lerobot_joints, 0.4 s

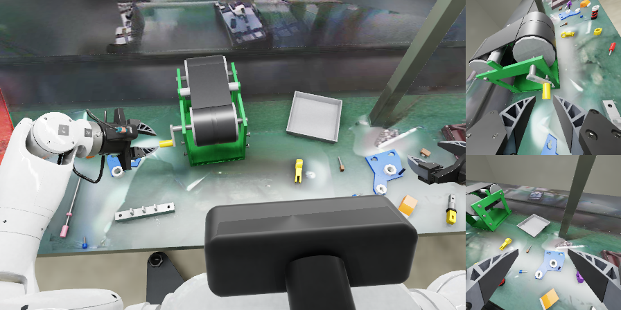R joints 13 30 -36 -112 59 13 23, 359 -423 228, 76 29 -58, 35 -94 -1, 89. L joints 76 -46 -79 -87 6 -2 -66, 475 230 164, 38 -62 -69, -91 -13 -39, 40. Camera 11 48 872, 50 -3 -87, -5 -100 0
{"right_j1.pos": 13.0, "right_j2.pos": 30.1, "right_j3.pos": -35.7, "right_j4.pos": -111.6, "right_j5.pos": 59.5, "right_j6.pos": 13.2, "right_j7.pos": 22.6, "right_grip.pos": 99, "left_j1.pos": 76.4, "left_j2.pos": -45.5, "left_j3.pos": -78.9, "left_j4.pos": -86.9, "left_j5.pos": 6.1, "left_j6.pos": -2.2, "left_j7.pos": -66.4, "left_grip.pos": 45}

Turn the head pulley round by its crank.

{"right_j1.pos": 13.0, "right_j2.pos": 30.1, "right_j3.pos": -35.7, "right_j4.pos": -111.6, "right_j5.pos": 59.5, "right_j6.pos": 13.2, "right_j7.pos": 22.6, "right_grip.pos": 99, "left_j1.pos": 74.7, "left_j2.pos": -43.9, "left_j3.pos": -75.5, "left_j4.pos": -85.4, "left_j5.pos": 5.5, "left_j6.pos": -4.2, "left_j7.pos": -65.7, "left_grip.pos": 45}
